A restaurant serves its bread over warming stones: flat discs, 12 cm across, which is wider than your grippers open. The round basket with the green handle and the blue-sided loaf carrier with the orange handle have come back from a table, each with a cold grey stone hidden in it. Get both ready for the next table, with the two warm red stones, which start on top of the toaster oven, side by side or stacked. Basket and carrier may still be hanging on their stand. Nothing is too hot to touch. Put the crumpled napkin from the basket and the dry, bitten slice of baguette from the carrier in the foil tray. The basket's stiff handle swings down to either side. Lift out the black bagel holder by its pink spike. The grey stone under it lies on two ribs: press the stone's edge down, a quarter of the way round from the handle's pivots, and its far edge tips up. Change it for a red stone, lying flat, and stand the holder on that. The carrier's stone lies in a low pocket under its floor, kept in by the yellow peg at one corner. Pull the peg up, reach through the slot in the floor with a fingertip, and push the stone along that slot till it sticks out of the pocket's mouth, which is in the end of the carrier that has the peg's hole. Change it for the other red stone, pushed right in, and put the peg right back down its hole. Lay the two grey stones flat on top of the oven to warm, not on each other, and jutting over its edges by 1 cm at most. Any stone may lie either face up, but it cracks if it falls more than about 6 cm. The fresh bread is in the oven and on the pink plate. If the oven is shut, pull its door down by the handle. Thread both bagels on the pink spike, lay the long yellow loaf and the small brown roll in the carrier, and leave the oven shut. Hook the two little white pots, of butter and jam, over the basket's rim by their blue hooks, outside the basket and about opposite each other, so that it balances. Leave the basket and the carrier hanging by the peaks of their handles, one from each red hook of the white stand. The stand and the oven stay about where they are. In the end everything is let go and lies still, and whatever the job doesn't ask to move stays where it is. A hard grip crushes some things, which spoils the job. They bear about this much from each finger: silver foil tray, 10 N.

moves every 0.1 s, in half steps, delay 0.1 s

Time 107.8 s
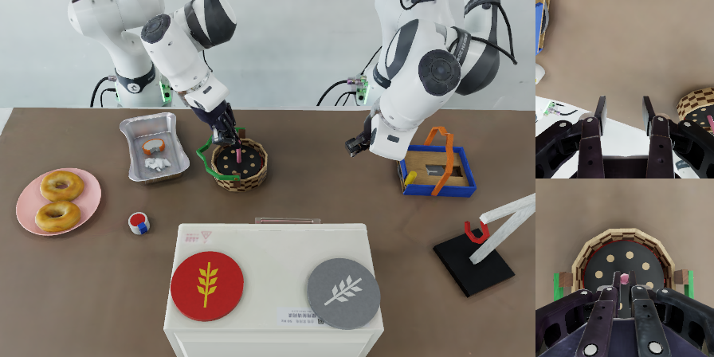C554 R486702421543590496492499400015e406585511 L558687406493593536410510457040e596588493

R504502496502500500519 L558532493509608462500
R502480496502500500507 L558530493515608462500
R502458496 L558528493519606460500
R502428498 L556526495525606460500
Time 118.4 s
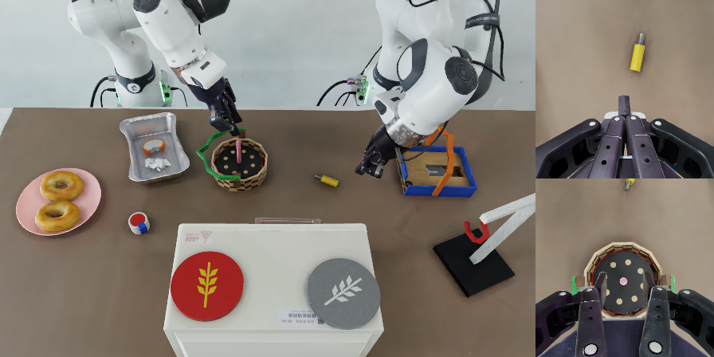C554 R486685421543590497492500400040e403585520 L563694398471595511513492599000e608586499

L631376456518408478500
L650410475516406476500
L666436491516406476500
L676464509514408478500
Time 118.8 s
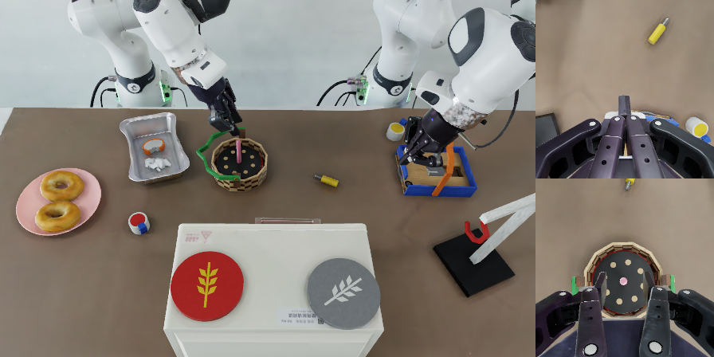C554 R486685421543590497492500400040e403585520 L582679392475597508472485595000e614586503

L680480523512410480500
L677500539510408482500
L671516553510406482500
L641556580508404482500
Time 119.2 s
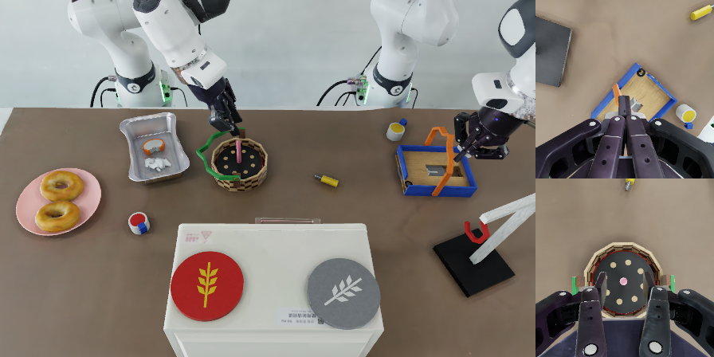C554 R486685421543590497492500400040e403585520 L615677394483598505426484565000e619586508

L610588600506402484500
L566614611502408484500
L536628617498416486500
L508620596496436490500
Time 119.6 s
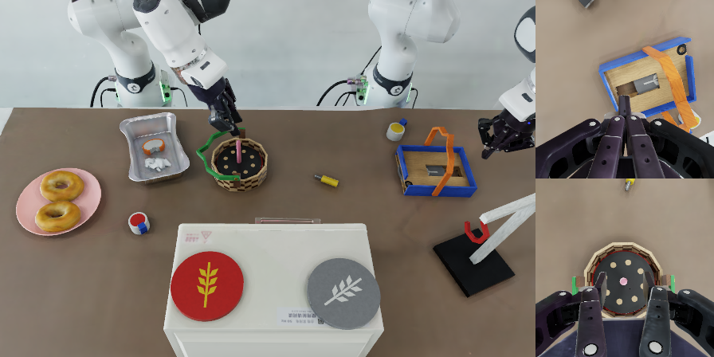C554 R486685421543590497492500400040e403585520 L632689406489599505404488526000e622586515

L495608576494454494500
L487598546494474496500
L484592524494486496500
L486580512494492496500
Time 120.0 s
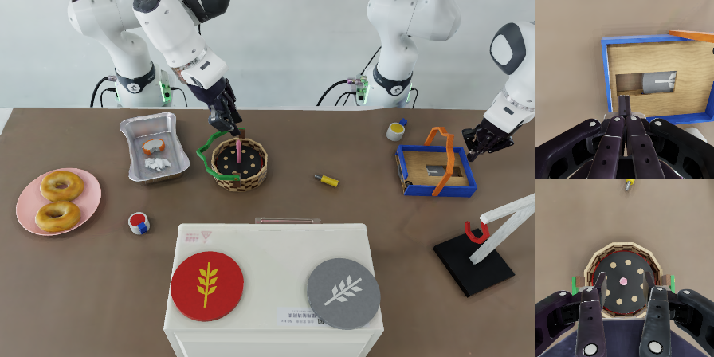C554 R486685421543590497492500400040e403585520 L633705416490599503401490503000e622586520

L492574504496494496500
L494554500498496496500
L494536496
L490520494
